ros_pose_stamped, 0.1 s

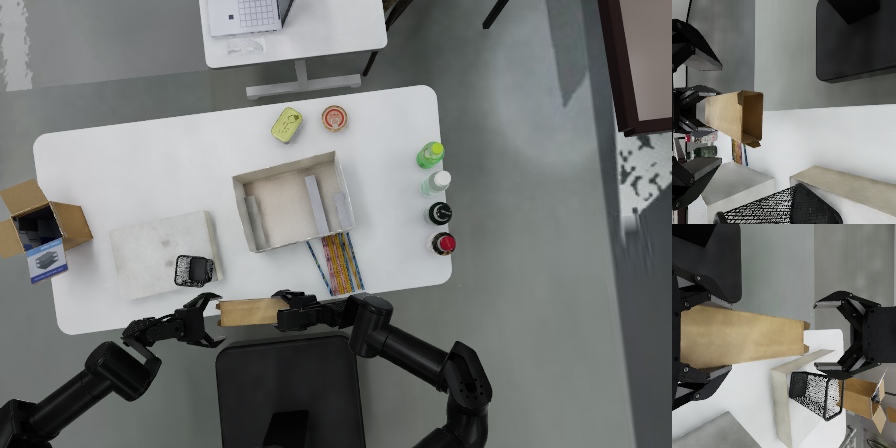R 331 -73 119, 4 77 -64, 100 -4 1, 66. L 334 61 156, 0 -67 -74, 100 0 0, 95. Camera 470 -233 1366, 6 -2 -100, -11 -99 1
right_pose: {position: {x: 0.3310, y: -0.0734, z: 0.1187}, orientation: {x: -0.651, y: -0.628, z: -0.311, w: 0.292}}
right_gripper: {position: 0.0657}
left_pose: {position: {x: 0.3338, y: 0.0614, z: 0.1557}, orientation: {x: 0.658, y: 0.660, z: -0.256, w: 0.256}}
left_gripper: {position: 0.0946}

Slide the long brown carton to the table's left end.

right_pose: {position: {x: 0.3304, y: -0.0722, z: 0.1191}, orientation: {x: -0.650, y: -0.628, z: -0.312, w: 0.293}}
right_gripper: {position: 0.0399}
left_pose: {position: {x: 0.3342, y: 0.0533, z: 0.1538}, orientation: {x: 0.664, y: 0.654, z: -0.258, w: 0.254}}
left_gripper: {position: 0.0944}
